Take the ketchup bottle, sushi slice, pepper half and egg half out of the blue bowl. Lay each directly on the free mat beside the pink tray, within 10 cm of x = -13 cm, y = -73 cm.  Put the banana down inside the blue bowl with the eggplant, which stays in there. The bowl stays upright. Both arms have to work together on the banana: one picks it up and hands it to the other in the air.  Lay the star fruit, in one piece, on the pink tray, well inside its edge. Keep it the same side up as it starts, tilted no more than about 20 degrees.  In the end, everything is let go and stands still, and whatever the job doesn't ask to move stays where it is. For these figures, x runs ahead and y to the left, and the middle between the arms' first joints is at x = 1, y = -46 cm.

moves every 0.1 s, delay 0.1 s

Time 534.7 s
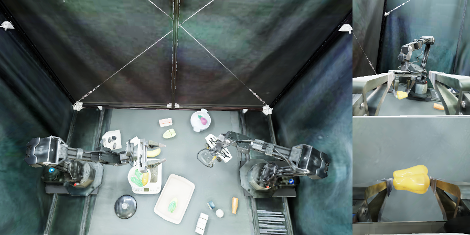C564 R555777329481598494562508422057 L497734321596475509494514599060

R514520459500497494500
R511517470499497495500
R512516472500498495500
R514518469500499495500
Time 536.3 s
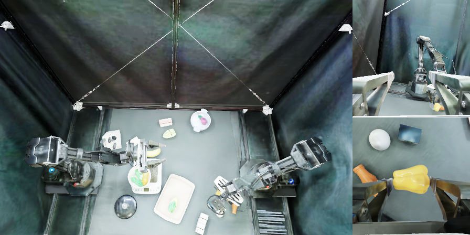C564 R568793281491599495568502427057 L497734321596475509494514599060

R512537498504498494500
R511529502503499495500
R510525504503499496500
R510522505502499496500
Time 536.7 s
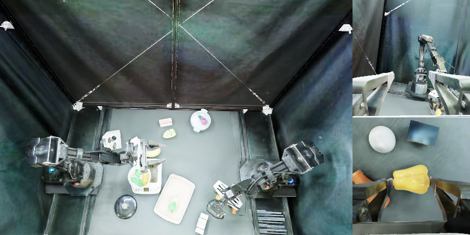C564 R569802280493600496569502428057 L497734321596475509494514599060

R509517504502499497500
R509513504502499496514
R509511505503499496500
R510510505503499496500
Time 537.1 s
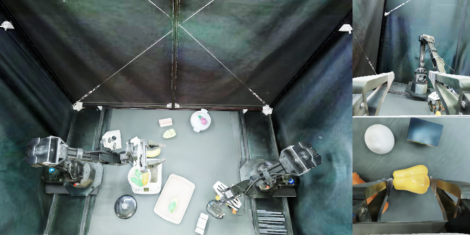C564 R570804280493600496569502427059 L497734321596475509494514599060

R509509504503499496500
R509509504502499496500
R509509504502499496500
R505497502501499498500
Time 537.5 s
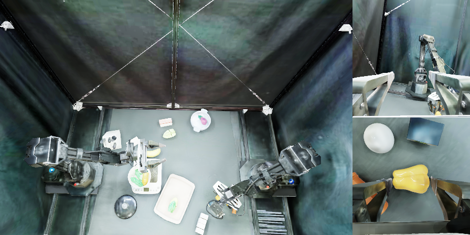C564 R570804280493600496569502427059 L497734321596475509494514599060

R501485500501499500500
R500472500
R500465501
R502456501501499499500
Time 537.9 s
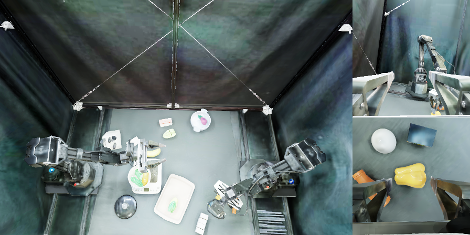C564 R569796280491600495569502428059 L497734321596475509494514599060

R502450501
R502467501
R502488501
R501502501
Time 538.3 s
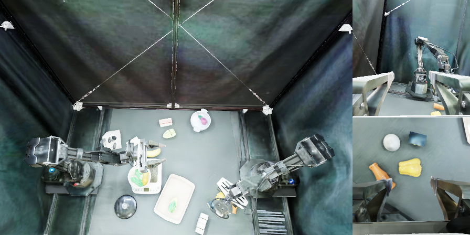C564 R569781280490599494569503428059 L497734321596475509494514599060

R501505501
R501505501
R501505501
R500505501
R500505501
R501506501
R501506501
R501506501
R501506501
R501506501
R501505501
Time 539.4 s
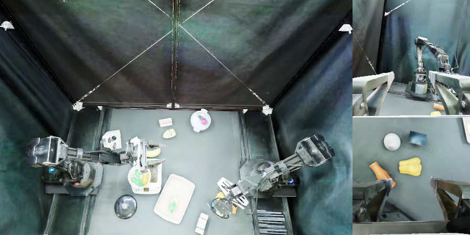C564 R570781280491599495569502428059 L497734321596475509494514599060

R500503500
R500502500
hold
hold
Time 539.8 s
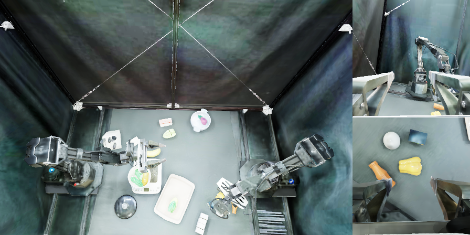C564 R570782280492600496569502428059 L497734321596475509494514599060

hold
R498501501501499500494 L503504502500499502492
R496500503501498499494 L506507504499499505492
R493498505501497499495 L511514509499498510495
R492498507502497499500 L514518512498497514500
R490497510502497499500 L513524518498495518500
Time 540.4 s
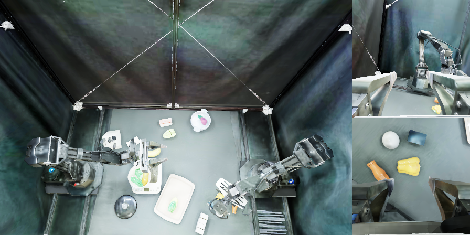C564 R568782281493600497572503430053 L499738322598483511492515599053

R488496512503497498500 L510528520497495521500
R485495514504496498500 L506528522497495521500
R484495515504495498500 L502526521497494521500
R483495516504495497500 L498523521496494521500
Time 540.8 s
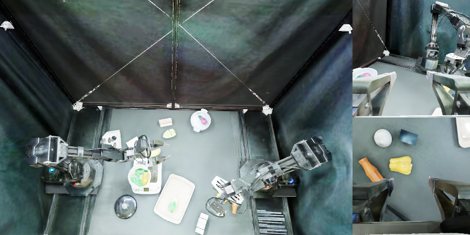C564 R564780284495600500575504434053 L502750328598510516482516597053

R482494518504495497500 L496523518495495521500
R481494518504494497500 L494521518495495521500
R481494518505494497500 L493520517495495521500
R481494518505494497500 L492518515495495520500
